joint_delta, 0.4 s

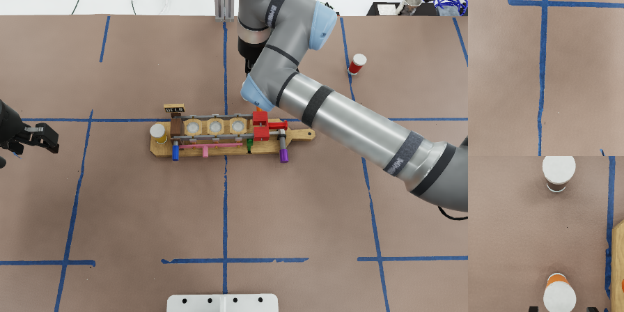R joints 46 -26 51 -80 120 143, 674 -75 105, 0 0 -100, -100 -2 0, 49. L joints -51 -97 -116 -92 -123 128, 437 417 170, 0 -1 -100, -2 100 -1, 72. Camera 173 -11 813, 35 -2 -94, -2 -100 2

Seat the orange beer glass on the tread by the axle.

R487513422567497517517 L500500500500500500499
